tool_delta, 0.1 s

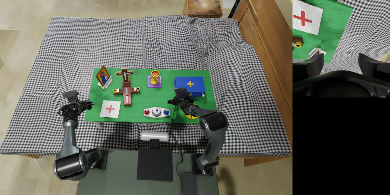R 232 1019 540, -1 77 64, -100 0 -1, 34. L -356 887 420, -15 85 50, -96 0 -29, 71. Camera 1347, 1 88 47, 100 -2 0

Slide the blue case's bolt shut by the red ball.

R499499505500500500501 L500500500500500500501
